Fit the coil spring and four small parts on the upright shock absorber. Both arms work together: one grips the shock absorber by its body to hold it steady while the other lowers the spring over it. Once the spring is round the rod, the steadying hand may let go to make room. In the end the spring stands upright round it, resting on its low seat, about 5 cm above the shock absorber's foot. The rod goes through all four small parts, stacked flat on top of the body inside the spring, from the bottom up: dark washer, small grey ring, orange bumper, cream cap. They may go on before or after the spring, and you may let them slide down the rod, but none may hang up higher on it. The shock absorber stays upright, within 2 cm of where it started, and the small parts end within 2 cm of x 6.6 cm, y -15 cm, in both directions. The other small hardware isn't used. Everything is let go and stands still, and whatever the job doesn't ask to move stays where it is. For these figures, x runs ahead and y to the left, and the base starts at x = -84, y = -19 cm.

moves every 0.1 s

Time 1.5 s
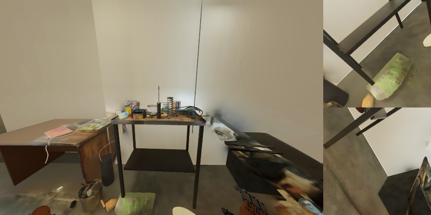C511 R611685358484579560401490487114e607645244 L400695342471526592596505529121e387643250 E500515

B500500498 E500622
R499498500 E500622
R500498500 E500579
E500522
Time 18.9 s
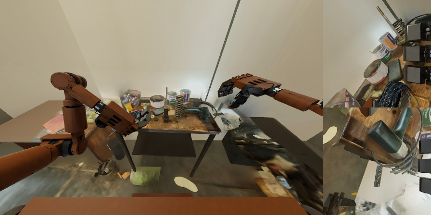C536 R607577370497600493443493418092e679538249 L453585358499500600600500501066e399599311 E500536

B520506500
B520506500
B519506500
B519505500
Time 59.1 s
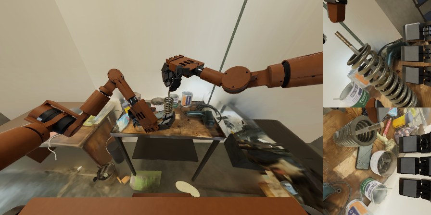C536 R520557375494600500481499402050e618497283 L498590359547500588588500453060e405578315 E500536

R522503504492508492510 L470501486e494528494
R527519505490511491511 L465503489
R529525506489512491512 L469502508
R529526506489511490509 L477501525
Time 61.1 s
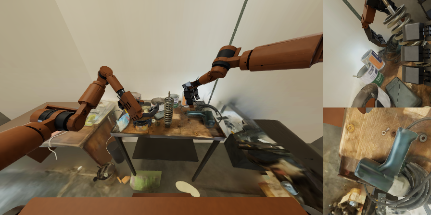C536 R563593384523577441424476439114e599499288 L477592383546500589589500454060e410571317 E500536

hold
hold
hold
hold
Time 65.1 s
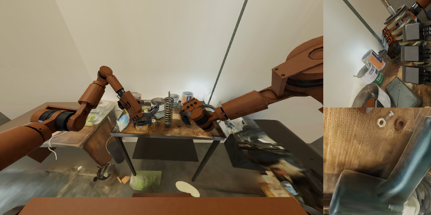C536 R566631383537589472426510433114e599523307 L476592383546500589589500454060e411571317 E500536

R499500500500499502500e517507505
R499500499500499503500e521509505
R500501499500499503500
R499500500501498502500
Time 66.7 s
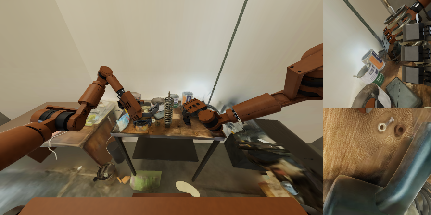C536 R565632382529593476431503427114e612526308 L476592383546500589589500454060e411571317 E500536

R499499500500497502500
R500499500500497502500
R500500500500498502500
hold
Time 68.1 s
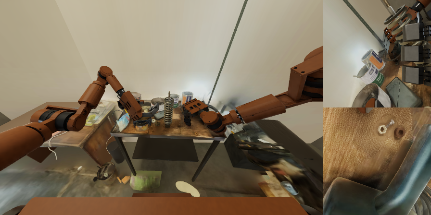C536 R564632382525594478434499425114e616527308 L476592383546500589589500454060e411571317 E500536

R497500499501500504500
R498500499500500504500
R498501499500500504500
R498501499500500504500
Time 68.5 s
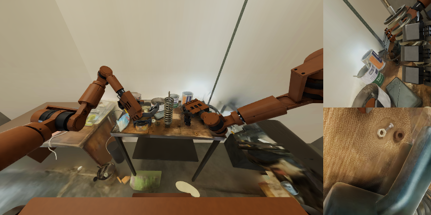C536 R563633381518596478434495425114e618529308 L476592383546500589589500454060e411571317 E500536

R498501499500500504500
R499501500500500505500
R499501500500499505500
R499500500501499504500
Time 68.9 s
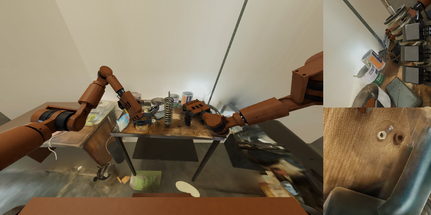C536 R562633381512597479435491425114e621531309 L476592383546500589589500454060e411571317 E500536

R499501499501500504500
R499501499500500504500
R499501500500500504500
R499501500500501504500
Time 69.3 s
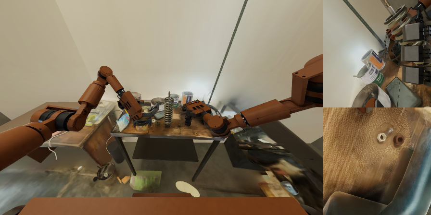C536 R562634381506598479435487425114e624533309 L476592383546500589589500454060e411571317 E500536

R499501499500501504500
R499501499500500505500
R499501500500500505500
R499502500500501504500
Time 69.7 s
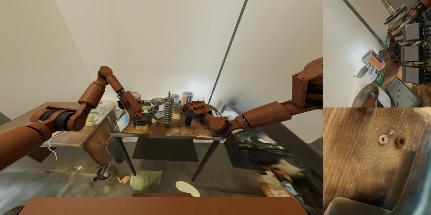C536 R561634381499598479436483425114e626535309 L476592383546500589589500454060e411571317 E500536

R499501499500501504500
R498501499499500504500
R499501499499500504500
R498500499499501504500
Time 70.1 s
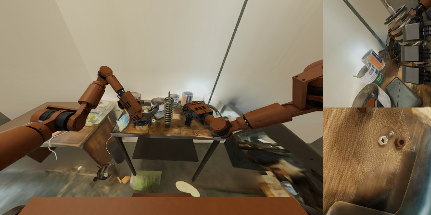C536 R561634381493597479436479426114e628537309 L476592383546500589589500454060e411571317 E500536

R498500500499501504500
hold
hold
hold
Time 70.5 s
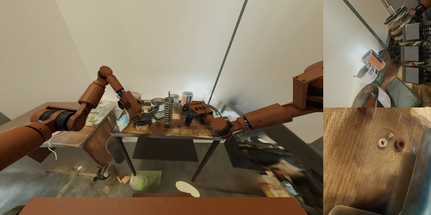C536 R560634381490597478437477426114e629536308 L476592383546500589589500454060e411571317 E500536

hold
R500489500
R501479500499501499500
R502465501498500498500
R502456502498499497500
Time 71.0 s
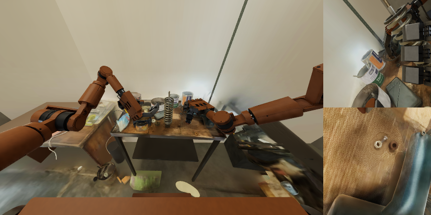C536 R561625380493597475436476427114e630528305 L476592383546500589589500454060e411571317 E500536

R503459504498493493500
R503466505497488490500
R503473507497484488500
R503479507497482486500
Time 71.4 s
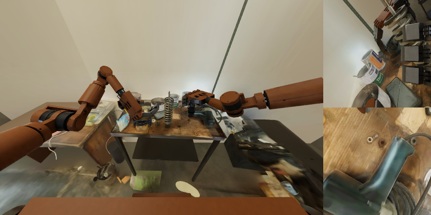C536 R562612382513595472448482417114e630514296 L476592383546500589589500454060e411571317 E500536

R503483507497481485500
R503483507497481486500e489483491
R504484507497481485500
R503484506497481485500
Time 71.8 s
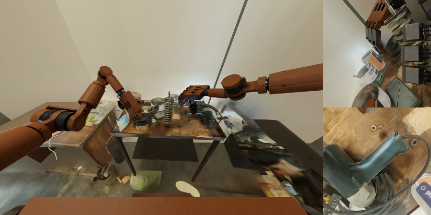C536 R563605385541588475470487406114e625507293 L476592383546500589589500454060e411571317 E500536

R501486507498480485500
R501489509499480486500
R499493510500480487500
R498496510501479487500
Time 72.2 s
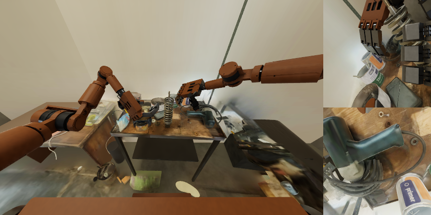C536 R564600389564577491497491400114e620508295 L476592383546500589589500454060e411571317 E500536

R496498511501479487500
R496499511502479487500
R495499510502479488500
R496499511502479488500
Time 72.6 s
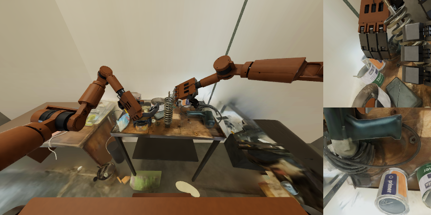C536 R562599394576563515526492404114e615515301 L476592383546500589589500454060e411571317 E500536

R496499511501479487500
R495499510501480487500
R495503509502482489500
R496507509502483491500
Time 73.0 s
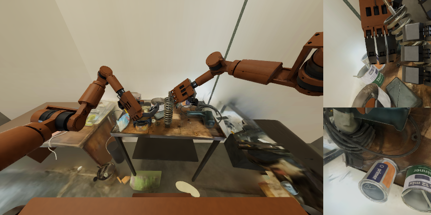C536 R561599399578548540551488415114e607523306 L476592383546500589589500454060e411571317 E500536

R498513509501485492500
R499519508501487493500
R502522506501493496500
R505522505500497499500
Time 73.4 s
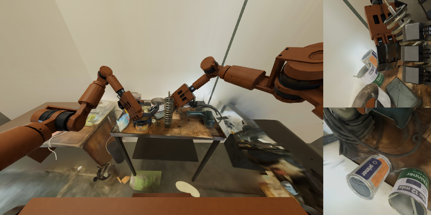C536 R560607402574542552563485423114e601530310 L476592383546500589589500454060e411571317 E500536

R504512503
R502504501
hold
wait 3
R503499502500502498500
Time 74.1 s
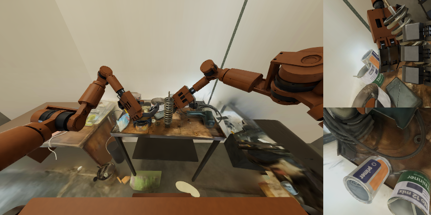C536 R562609403575541552562484423114e601532311 L476592383546500589589500454060e411571317 E500536

R507499503500503496500
R508500504501502495500
R509501504501502496500
R509502504
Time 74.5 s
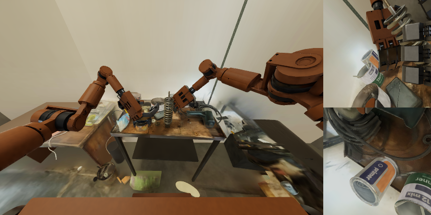C536 R565609404578537550559482421114e599532311 L476592383546500589589500454060e411571317 E500536

R509501504
R509501503
R508502503
R505501502
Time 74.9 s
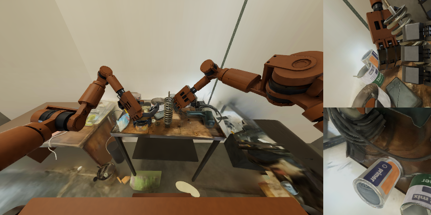C536 R568609406579537550559482421114e599534311 L476592383546500589589500454060e411571317 E500536

hold
hold
hold
R501503499
R503507498500501499500
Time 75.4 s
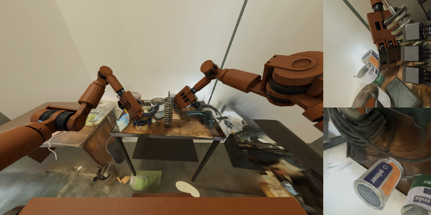C536 R569611406579536550559482421114e600534311 L476592383546500589589500454060e411571317 E500536

R502507498
R501506499
R500506499
R500506499
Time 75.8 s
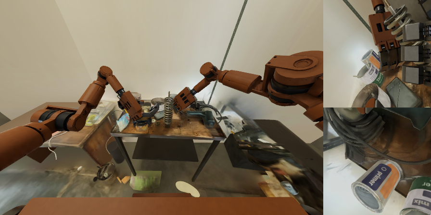C536 R568612406579536550558482421114e601533311 L476592383546500589589500454060e411571317 E500536

R498503497
R495502496
R493502494499500501500
R492502492498500502500
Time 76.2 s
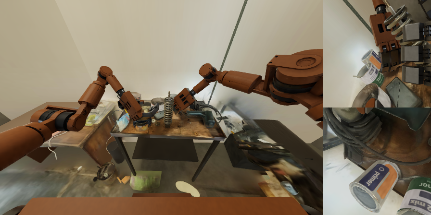C536 R567613405579536550558482421114e601533311 L476592383546500589589500454060e411571317 E500536

R492502491498501502500
R492502491498501502500
R495501494
R498500497
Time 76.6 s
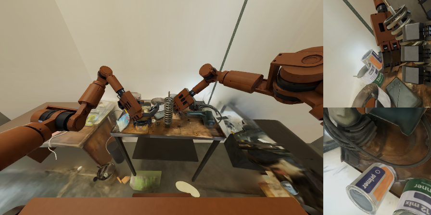C536 R565614402579539548558482420114e603531310 L476592383546500589589500454060e411571317 E500536

hold
hold
hold
R500502498498503502500
R499502496497505504500
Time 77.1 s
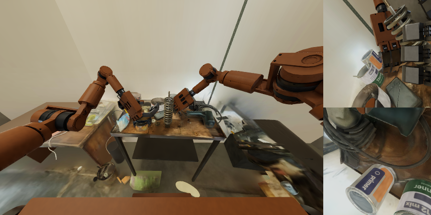C536 R565614401579541546556482419114e603531310 L476592383546500589589500454060e411571317 E500536

R499502496496506504500
R499503495496507504500
R499503495496507504500
R499503495496506505500
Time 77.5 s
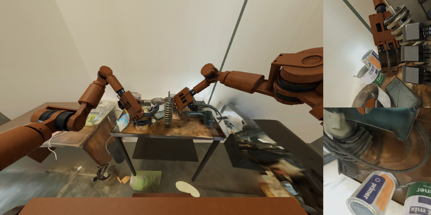C536 R564615399580548535549480415114e604532311 L476592383546500589589500454060e411571317 E500536

R498503495496506505500
R498503495496507504500
R498502495496507504500
R498503493496507505500
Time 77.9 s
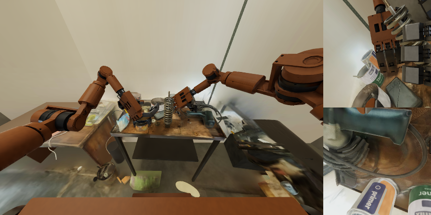C536 R563616397579556524542479412114e606532311 L476592383546500589589500454060e411571317 E500536

R498503493496507505500
R498502493496506504500
R498502493497506504500
R498502493497507504500
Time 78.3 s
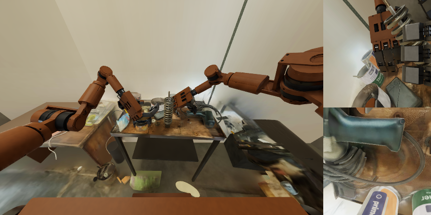C536 R562617395578561515536477410114e609532310 L476592383546500589589500454060e411571317 E500536

R498503493496507504500
R498503493497507505500
R497503492497506505500
R498502491497506504500
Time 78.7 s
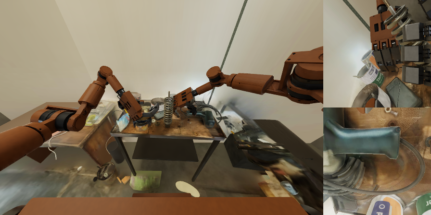C536 R561618391574568503528474407114e613530310 L476592383546500589589500454060e411571317 E500536

R498502491498506504500
R498503491498506505500
R497503491497506505500
R497503491497506505500
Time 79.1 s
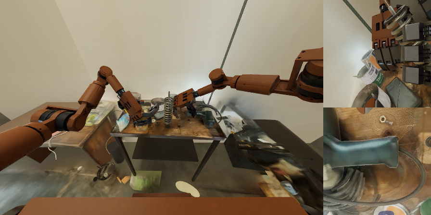C536 R560619388569573495521473406114e617528308 L476592383546500589589500454060e411571317 E500536

R497503491498506504500
R498502491499505504500
R498502490499505504500
R497503490498505505500
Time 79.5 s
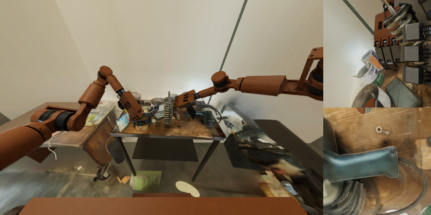C536 R558621383563577488516472405114e621526306 L476592383546500589589500454060e411571317 E500536

R497503491498504504500
R496502491498504504500
R498501495499502502500
R500501498
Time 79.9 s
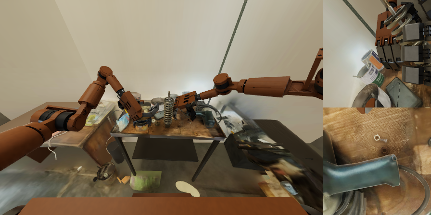C536 R557621381559579483513470405114e625526305 L476592383546500589589500454060e411571317 E500536

hold
hold
R502495499502501503500
R503490498503502506500
R496492503505503510490
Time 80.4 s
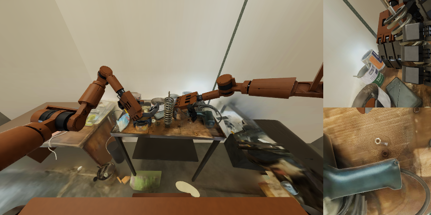C536 R558621379556581484514471405114e628526304 L476592383546500589589500454060e411571317 E500536

R490498509507503513490
R476507514508504515479
R464514518509505516475
R460516520509505516481
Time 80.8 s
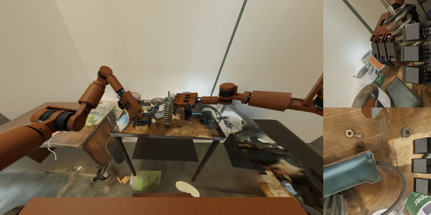C536 R546623386535594496513491401067e639545306 L476592383546500589589500454060e411571317 E500536

R460516519509505516475
R471518514507504514493
R480518509505504511487
R489518506505503509496
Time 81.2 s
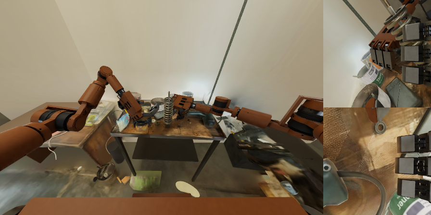C536 R534629392517598505508504400042e641572306 L476592383546500589589500454060e411571317 E500536

R493517502504502508493
R498512500501501504500
R500504500
hold
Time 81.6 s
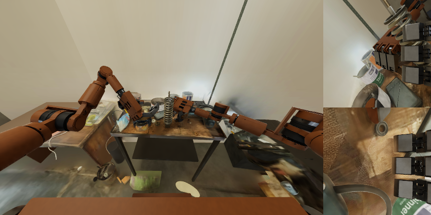C536 R533634392513599506507506400039e641583304 L476592383546500589589500454060e411571317 E500536

hold
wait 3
R500499500499498502500
R500499500498496504500
R500500501497495504500
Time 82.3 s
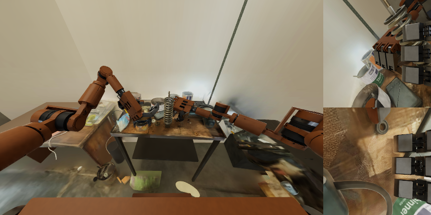C536 R534634393509599505510504401040e640583305 L476592383546500589589500454060e411571317 E500536

R500500500497494505500
R500499500498494505500
R500499500497495504500
R500499500498497502500
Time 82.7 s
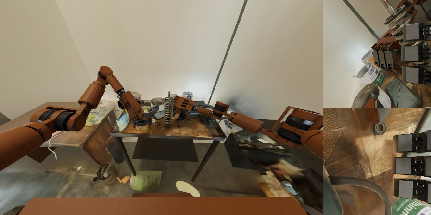C536 R534633393502600501517501401040e637583306 L476592383546500589589500454060e411571317 E500536

hold
hold
hold
hold
R499505499
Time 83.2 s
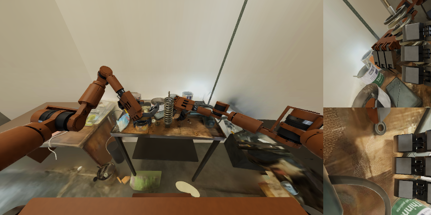C536 R534633393502600501517501402040e637583306 L476592383546500589589500454060e411571317 E500536

R499509498
R500509498
R500508499
R500505500
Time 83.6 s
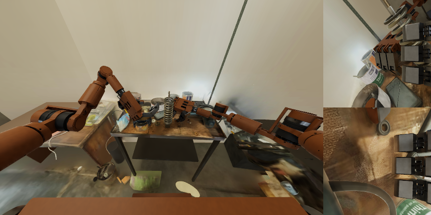C536 R534636393502600501517501402039e636584306 L476592383546500589589500454060e411571317 E500536

hold
hold
hold
R500503499500500500495
R501505499500500500495
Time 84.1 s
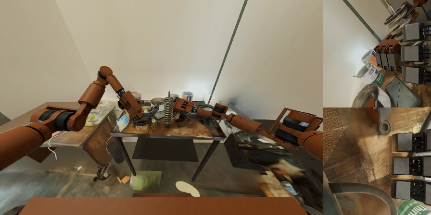C536 R534636393501600502517501402034e636585306 L476592383546500589589500454060e411571317 E500536

R501504499500500500496
R500504499500500500494
R500504500500500500496
R501505500500500500493
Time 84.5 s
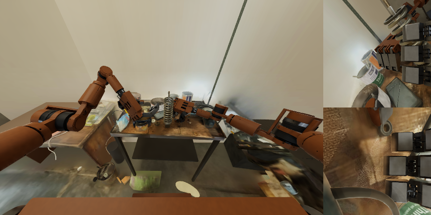C536 R533637392500600501518501402023e636586305 L476592383546500589589500454060e411571317 E500536

R501504500500500500496
R501502501501500499494
R501502501
R501502501
R500497503
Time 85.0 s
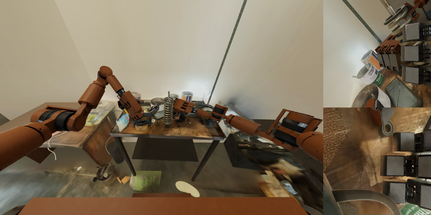C536 R533637392500600501519501402017e635586306 L476592383546500589589500454060e411571317 E500536

R498492504
R494488506
R491485508
R492478506
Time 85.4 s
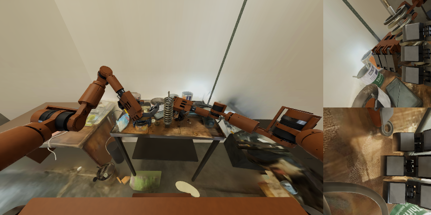C536 R531634394502600501518501402017e634583307 L476592383546500589589500454060e411571317 E500536

R494473505
R497473502
R500475501
R500485500
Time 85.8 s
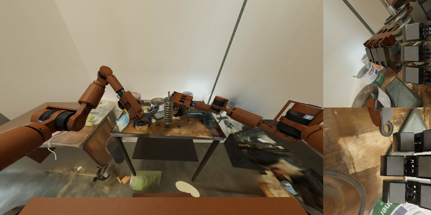C536 R529623395502600502519502402017e635577308 L476592383546500589589500454060e411571317 E500536

R500495501
hold
hold
hold
R502485501
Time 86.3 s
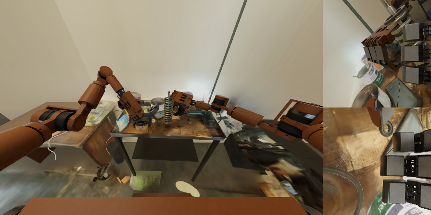C536 R529622395502600502518502402017e635576309 L476592383546500589589500454060e411571317 E500536

R504471502
R505455503500501500500 L504500487
R505444502500502500500 L508499474
R504440502501503500500 L512500465
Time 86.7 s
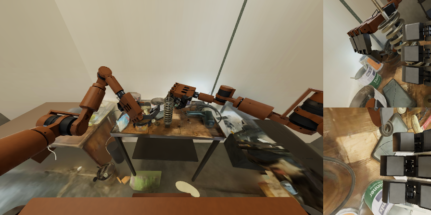C536 R531603395502600501517501401017e638562308 L478592376546500589589501454060e412579315 E500536

R502441502501504500500 L513500462
R502442501500504500500 L513499461
R501440500500504500500 L513499461
R501440501501505499500 L519499466
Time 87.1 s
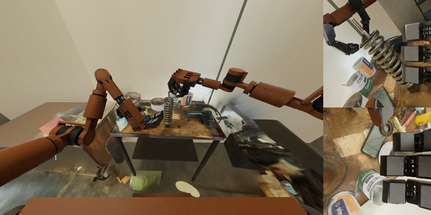C536 R532578396501600500510500401017e640543305 L484591361546501589589501454060e416590312 E500536

R500440500501505499500 L524499472
R495443494501506499500 L528499489e505498499
R491445488501508499500 L529500504e500487504
R479465473500512500500 L525499513
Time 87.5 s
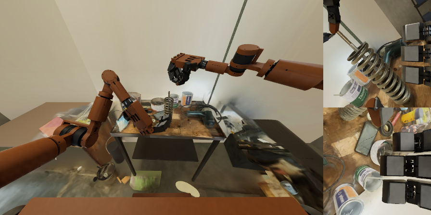C536 R529556392502600500498500400017e636523298 L495591357547500588588500453060e420590311 E500536

R470483460500515500500 L522499514
R472496462500512499500 L512499508
R478503470500508499500 L503499502
R484508478500504500500
